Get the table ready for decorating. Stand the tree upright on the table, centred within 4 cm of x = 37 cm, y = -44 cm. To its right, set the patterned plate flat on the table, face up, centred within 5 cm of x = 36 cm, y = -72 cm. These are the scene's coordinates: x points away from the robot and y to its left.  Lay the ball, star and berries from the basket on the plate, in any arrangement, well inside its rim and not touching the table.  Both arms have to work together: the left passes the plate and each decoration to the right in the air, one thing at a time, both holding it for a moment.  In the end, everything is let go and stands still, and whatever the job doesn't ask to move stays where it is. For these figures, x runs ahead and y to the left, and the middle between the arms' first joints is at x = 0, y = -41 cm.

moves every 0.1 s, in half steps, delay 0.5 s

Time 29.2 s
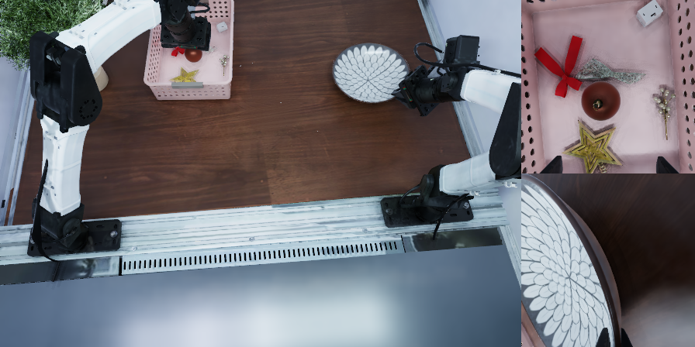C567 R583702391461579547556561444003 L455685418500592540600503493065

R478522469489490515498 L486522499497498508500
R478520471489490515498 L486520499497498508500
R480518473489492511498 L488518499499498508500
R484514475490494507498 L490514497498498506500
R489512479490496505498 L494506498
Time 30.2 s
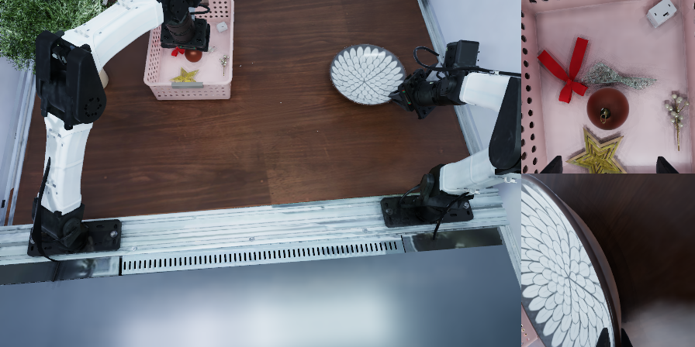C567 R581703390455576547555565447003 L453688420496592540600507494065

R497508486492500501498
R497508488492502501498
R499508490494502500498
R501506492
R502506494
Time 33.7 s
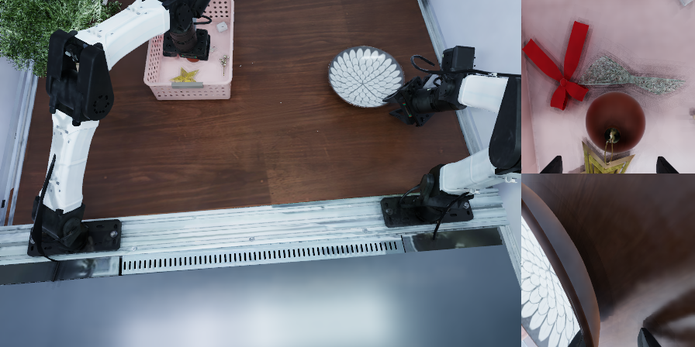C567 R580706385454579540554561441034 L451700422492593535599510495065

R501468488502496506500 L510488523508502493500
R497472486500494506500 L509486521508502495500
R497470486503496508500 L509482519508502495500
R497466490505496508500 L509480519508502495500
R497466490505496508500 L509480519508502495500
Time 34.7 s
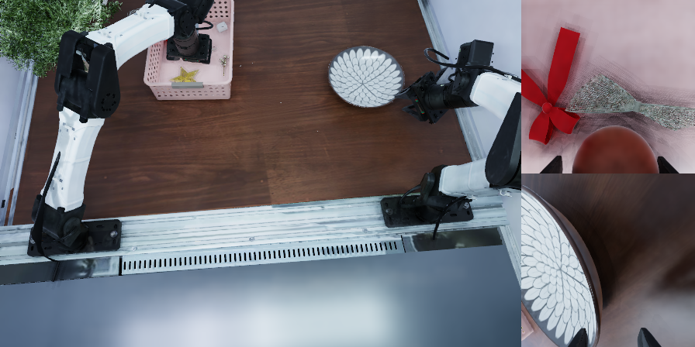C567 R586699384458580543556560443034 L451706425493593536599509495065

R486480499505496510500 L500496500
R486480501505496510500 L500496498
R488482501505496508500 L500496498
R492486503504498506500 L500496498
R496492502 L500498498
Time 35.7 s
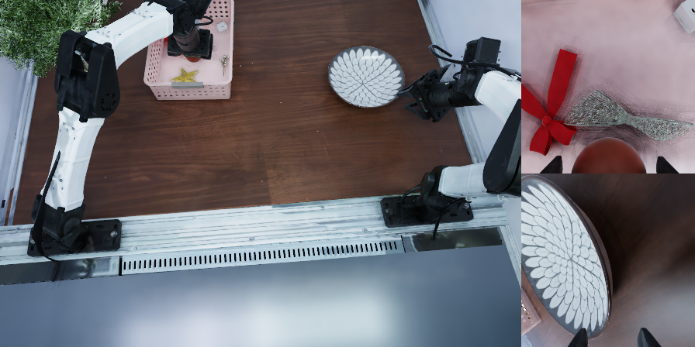C567 R585696383453577543555563445034 L452704428496592539600507494065

L500496498500500500474
L500498498500500500474
L500498498500500500483
L500498498500500500493
L500498498500500500493
L500498498500500500493
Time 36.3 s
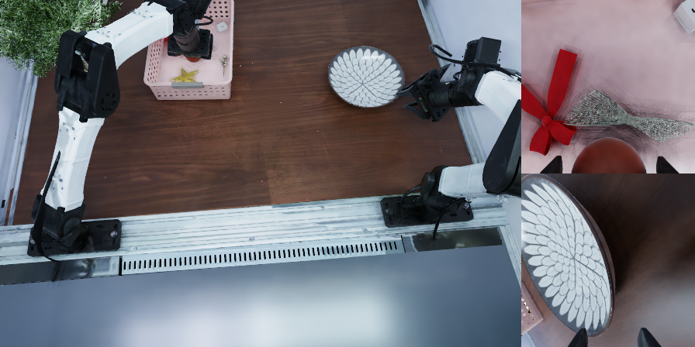C567 R585696383453577543554564445034 L452704428496592539600507494057

R498496500 L500490496
R494490500500498502500 L500482494
R480474501502496506500 L501462490
R468462502503494510500 L501440486
R450448501503492516500 L507416480502500498490
R432438501503488522500 L513394479506500496490
R424436499502488524500 L528388474513504491490
R420438497500488526500 L542392467519504487504
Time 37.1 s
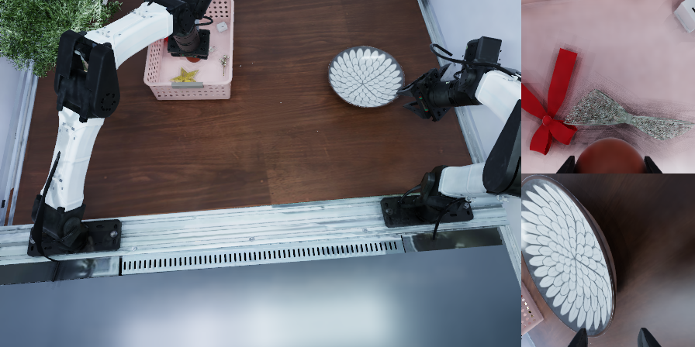C567 R585695384453577543554564445034 L452704428496592539600507494047

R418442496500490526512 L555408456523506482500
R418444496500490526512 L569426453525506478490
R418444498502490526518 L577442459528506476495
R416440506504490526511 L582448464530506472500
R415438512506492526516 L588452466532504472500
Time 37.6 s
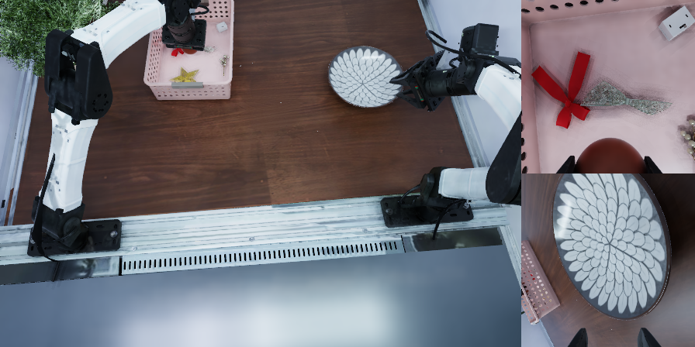C567 R575684386444571543553570453034 L452689424498590543600505493047

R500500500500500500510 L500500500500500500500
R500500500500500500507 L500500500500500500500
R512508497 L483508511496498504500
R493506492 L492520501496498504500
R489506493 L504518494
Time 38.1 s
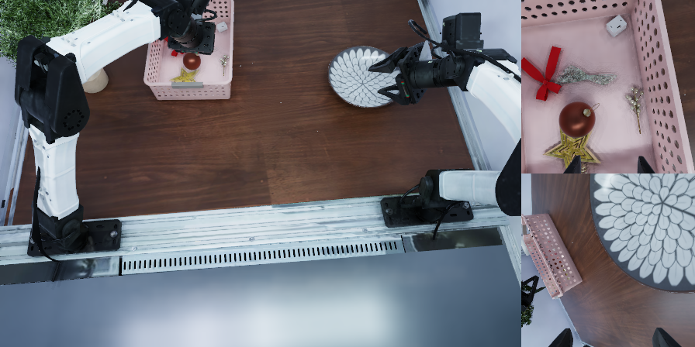C567 R561676385433564538548576456059 L464680412511585552599496486039

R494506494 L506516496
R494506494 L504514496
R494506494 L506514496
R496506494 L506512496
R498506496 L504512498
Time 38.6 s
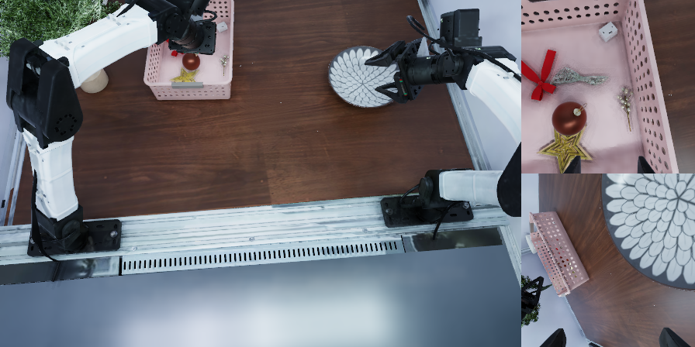C567 R561675385433564539547576455065 L464678412511584554599495487039

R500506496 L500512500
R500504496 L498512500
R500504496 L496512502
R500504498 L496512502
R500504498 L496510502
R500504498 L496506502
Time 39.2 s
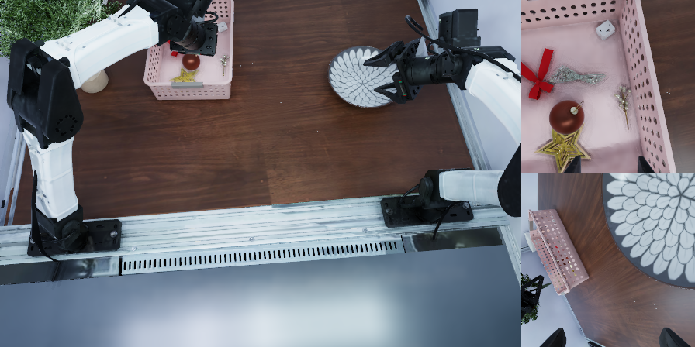C567 R561675385433564538547576456065 L465678411512584553599495486039

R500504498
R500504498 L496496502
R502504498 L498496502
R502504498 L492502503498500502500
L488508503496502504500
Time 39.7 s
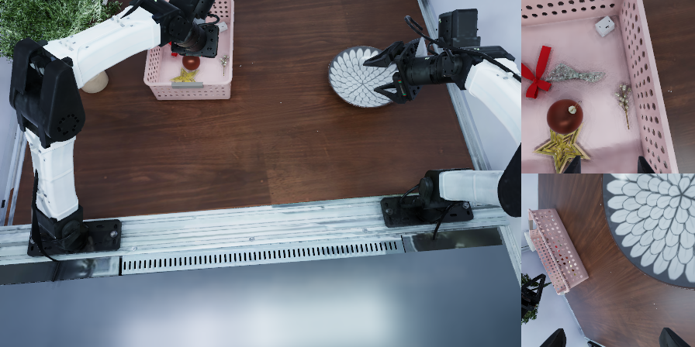C567 R561675385433564538548576456065 L465680411511584552599496486039

L472524506491504513512
L459538509485506519512
L445552514480510525520
L439556518478512530512
L449556520482512527514
L459556521484512523507
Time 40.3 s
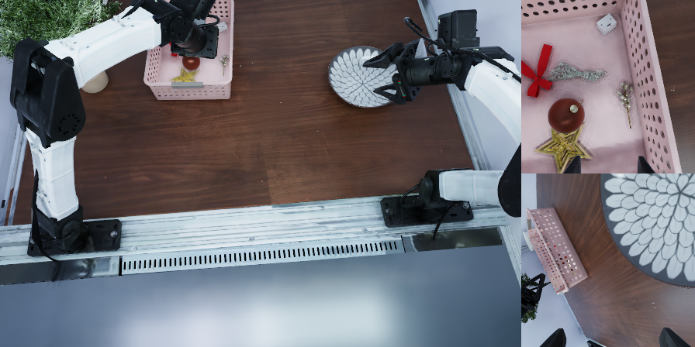C567 R560676385433564538548576456065 L464681411510585551599498485043

L475552522489510517500
L486544523495506508500
L492526523
L496518522
L498512526506502498500
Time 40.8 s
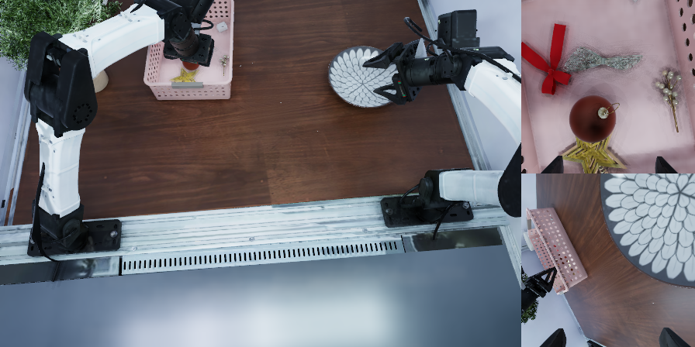C567 R560676384433564537548576456065 L454694414497592540597511481068

L500512530506502498500
L500514528506502498500
L502510524
L504506526506500498500
L504502526508500495500
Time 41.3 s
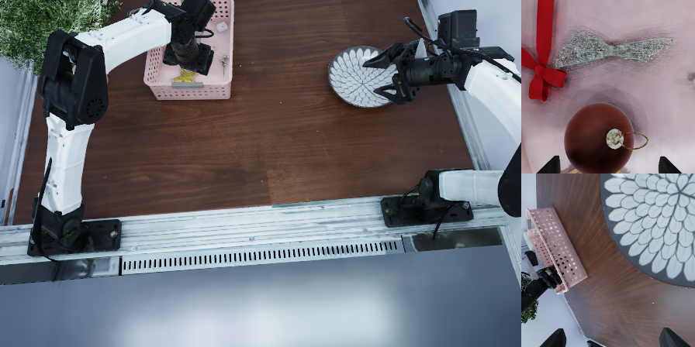C567 R560676384433564537548576456065 L452703416493593535596515478069

L504504528508500495500
L502502526508500495500
L502502522506500496500
L499502520
L499502516
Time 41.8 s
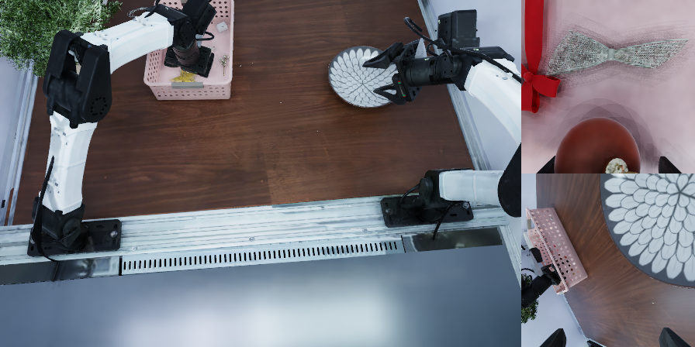C567 R560676384433564537548576456065 L452707417493594535596516477069

L499502516
L501502514
L501502514
L501502510
L502502504
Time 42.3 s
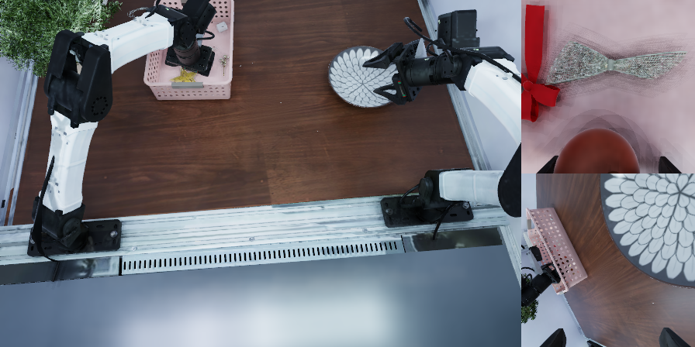C567 R560676384433564537548576456065 L452707418494593536596515477069

hold
L502502496
L502502496
L502502496
L502502496
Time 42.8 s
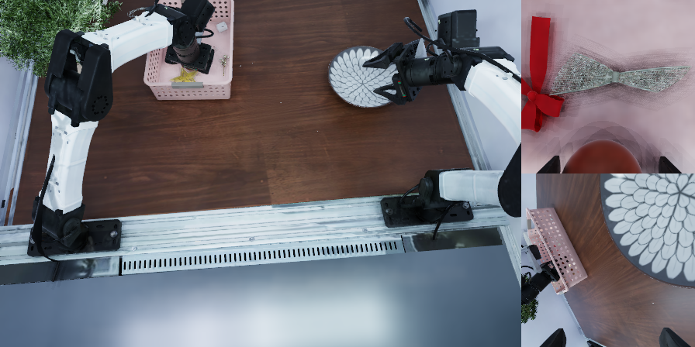C567 R560676384433564537548576456065 L452707421494592538596515478069

L502502496
L502502496
L502502496
L502502496
L500496498
L498488500
L498488500498500500469
L498490500498500500469
L496488500500500502479
L496488500500500502492
L496488500500500502492
L496488500500500502492
R496498500 L496480500
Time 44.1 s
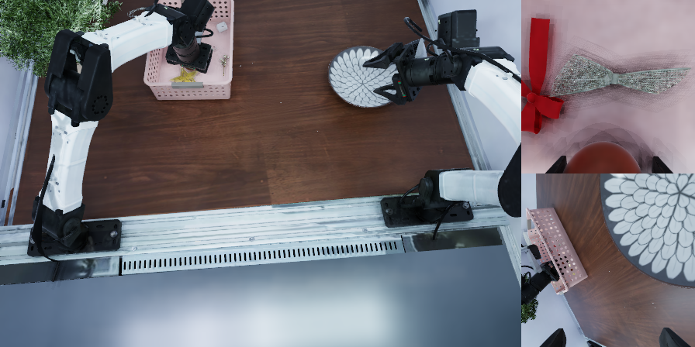C567 R560676384433564538548576456065 L452707421495592538596514478046

R492498501 L498474498
R480492503502500504500 L500452496
R468488504503498508500 L499436492
R456480507503498512500 L505412488506500496490
R451472511505498514500 L513390483510500493490
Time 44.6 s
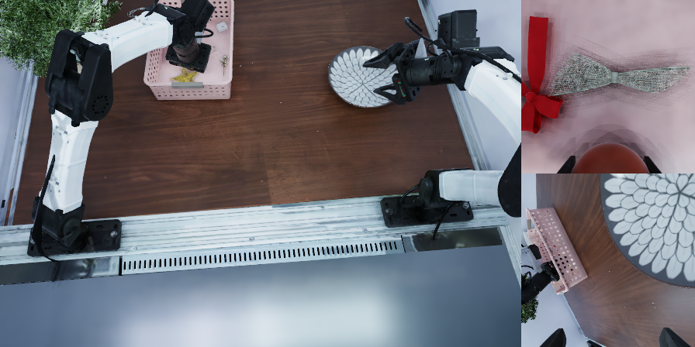C567 R561676384433564538548576456065 L452707420494593537596515477046

R447466516507500516500 L526376476517502485490
R445462516509500517500 L544364473523504478490
R445460518509502517500 L564372468530506470490
R445460520509502517500 L575392461530506466490
R445458520509502517505 L587416460532506464490
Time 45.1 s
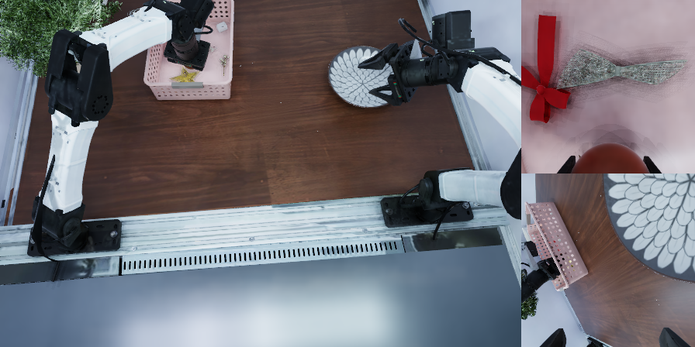C567 R556675384431563536547577457065 L451703419493594535596516477046

R445458520509502517505 L592422466533504462490
R445458520509502519506 L598424469535502457490
R443458522509502519500 L598418471537502455490
R443460522507502520500 L601416475541502453490
R441464522507502518500 L603414477541502453490
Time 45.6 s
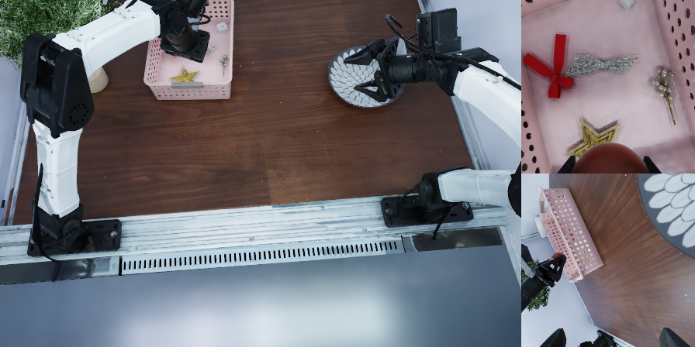C567 R547671384426557536543581460067 L458686412504590544596508474046

R442464524507502518505 L605416477541502453490
R440460524509502519505 L605416481541500453490
R440458528511502519506 L601418483541498453490
R438454528511502521500 L599416485541498451490
R440458530511502519500 L596414491541498451490
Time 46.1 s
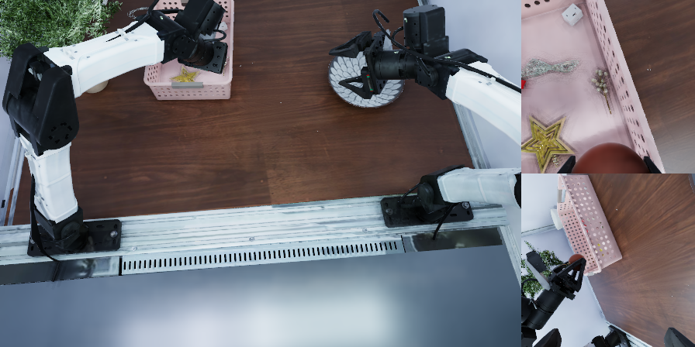C567 R538667384421550536537585462072 L473682403521581555595496469046

R444460530511502519500 L586414496539496453490
R450460529511502517500 L574416501535496457490
R456460529513502515500 L563428506530496464490
R462460529513502513505 L551444507526496468490
R466460526513502513500 L543458507520496475490
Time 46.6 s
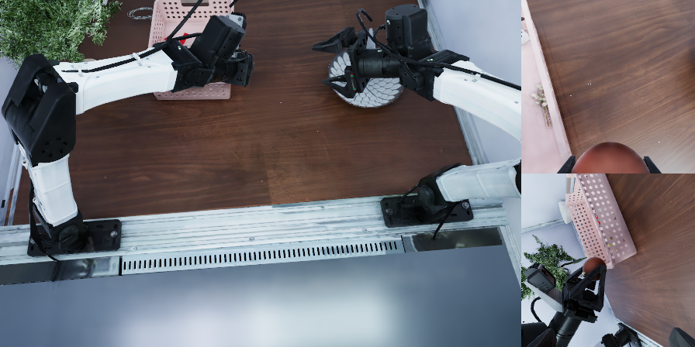C567 R528665386418545535532587463079 L491679396538567564591484463046

R468458526511502513500 L538470505516496477490
R470456524511502511500 L532476504515496481490
R471458522511502511500 L528474502513496481490
R473458522511502511500 L526470502513496481490
R473462522511500511500 L528468502513496481490
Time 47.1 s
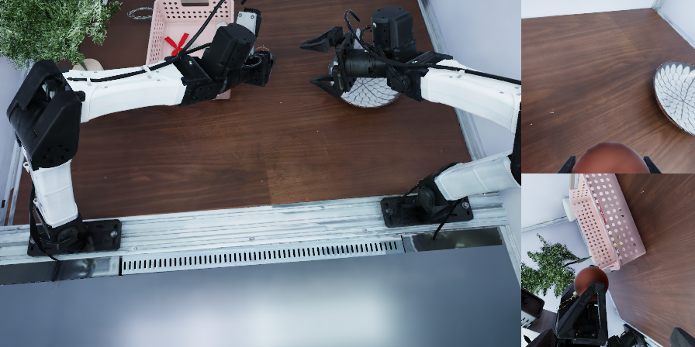C567 R523667387417542535529588463083 L502671396548551571587475459046

R471464522509500509500 L530470504513496481490
R473464520509500509500 L526472504511496483490
R475460518511500509500 L520468503511496483490
R479460515511500511500 L516462503511496483490
R481460515511502511500 L516456503511496483490
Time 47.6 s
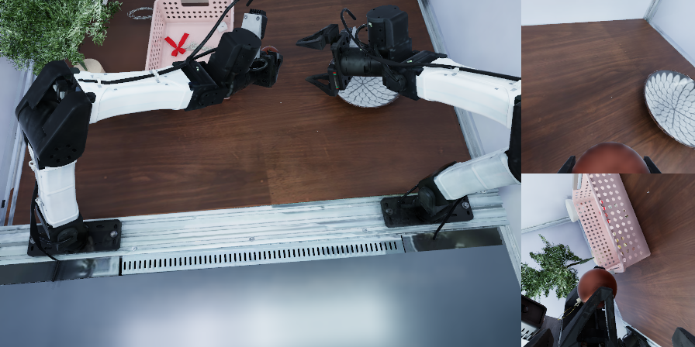C567 R521666389416541536528589464083 L506671396550547573586473457046

R481460515511500509500 L514460503511496485490
R481464515509500509500 L514462501509496485490
R483466513509500507500 L512464503509496487490
R489476511506500506500 L508470503507498489490
R496488504 L504478504503498492490
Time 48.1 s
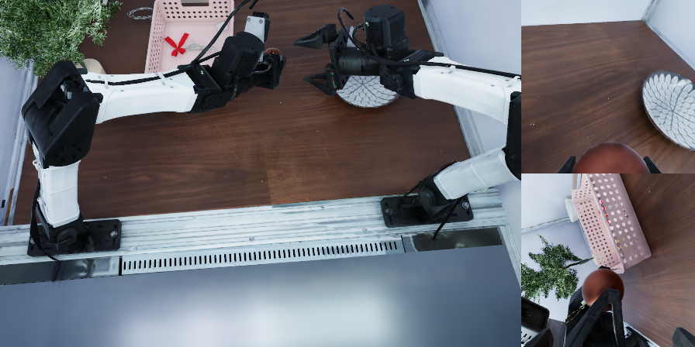C567 R520666389416541536528589464083 L507672396551546573586473457046

L502484502
L500490502
L498492500
L498494500
hold
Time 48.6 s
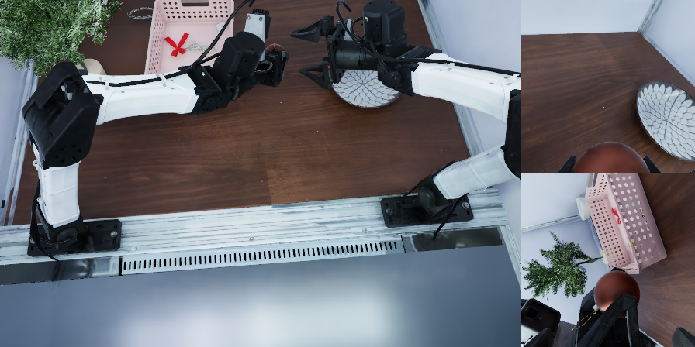C567 R518661391415536537525592468083 L509669396552540575585470457046

hold
hold
hold
hold
hold
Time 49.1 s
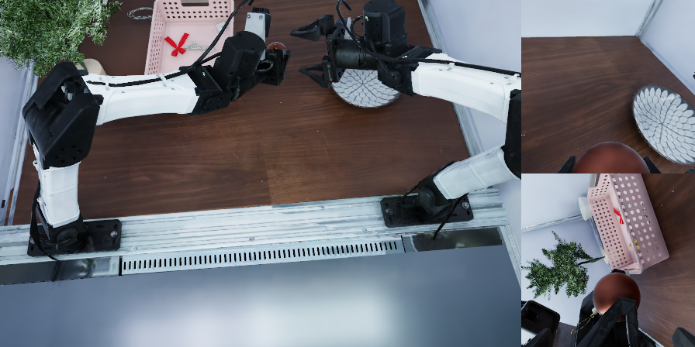C567 R518661391414536537524592468083 L509668397552539576585468458046

hold
R498506500
R494508500
R484512503
R474512506
R462512509
R459506513
R465500512504502506500
R471496512504502506500
R475492512504502506500
R477490512504502506500
R477492510504502506500
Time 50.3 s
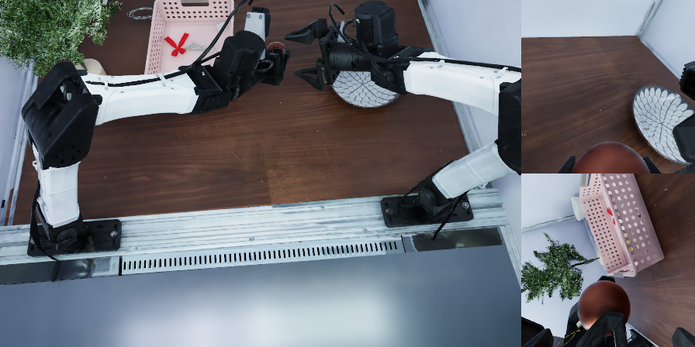C567 R514666392415539536527590466083 L509667396552539576585468458046

R480494507504500504500
R480494505
R478492507
R482492505504500504500
R486492503
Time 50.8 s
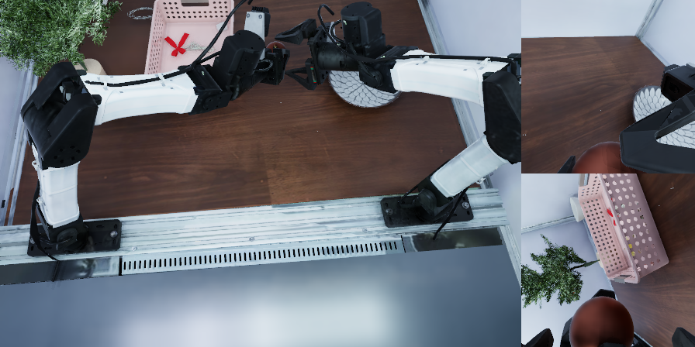C567 R510667394415538537526590466083 L509667396552540576585469458046

R492492501
R494490500
R494490498
R494490498
R494492498
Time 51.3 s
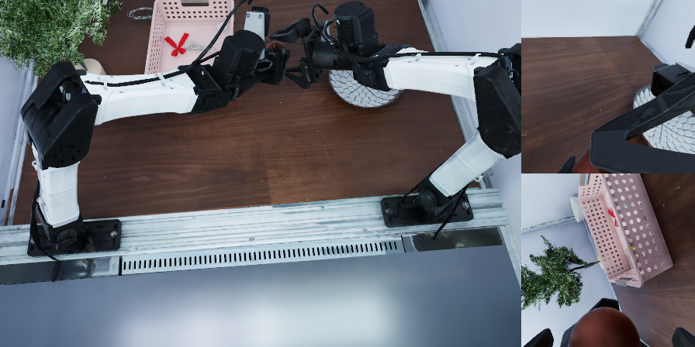C567 R507668395415538537527590466083 L509667396552540576585468458046

R496494498
hold
hold
hold
hold
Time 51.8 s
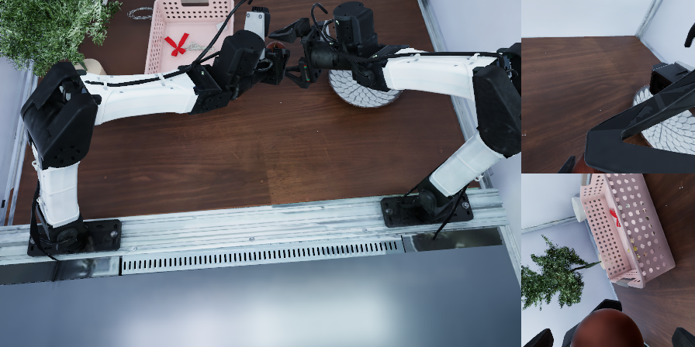C567 R507667395415537537525591467084 L509667396552540576585468458046

hold
R502502500500500500460
R502502500500500500460
R502502500500500500467
R502502498502500500490
R500502498504498500491
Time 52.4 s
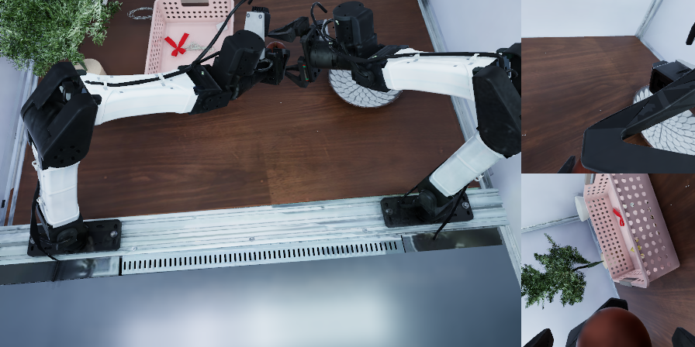C567 R506667395415536538525591468084 L509667396552540576585468458046

R500502498504498500492
R502502498504498498492
hold
hold
hold
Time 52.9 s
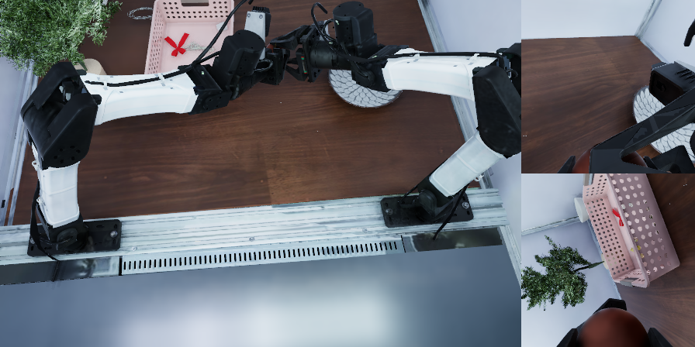C567 R506667395415536538524591466046 L509667396552539576585470457046

hold
L502502500500500498518
L500502500500500498518
L500502500500500500514
R502508496494500500490
R502510494490500501490 L502500500504502504500
R502510494488500501490 L502500500504502504500
R502510494488500501490 L498496494
R502510494488500501490 L493494488
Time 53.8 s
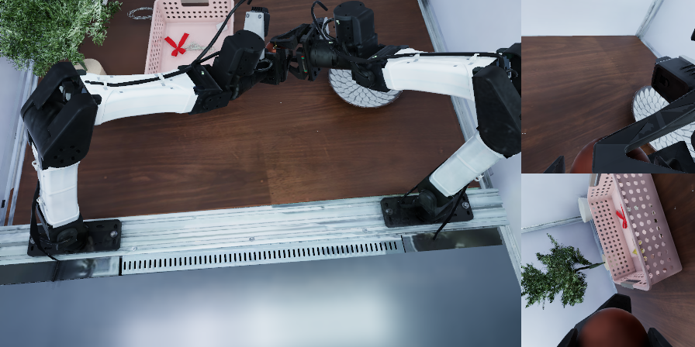C567 R506666396415535539525593472046 L509668396552540575585467459062

R502508494490500501490 L482486473
R502508496492500501490 L471480460
R508504499494502496490 L458472449498502504500
R512500503498502494490 L452470447496500506500
R533504508495502486490 L441490460487500515500
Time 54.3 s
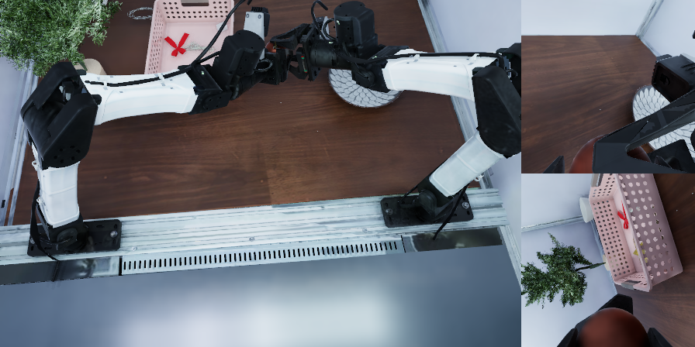C567 R506666396415535539524593471046 L509668396552540575585467459062

R551510513495502478490 L434508472481500519500
R569516517492500470490 L425532491474498526500
R580514525494500464490 L416558504466498532500
R580514527493496462490 L416572508460500535500
R582520524493494458490 L420570505460502535500
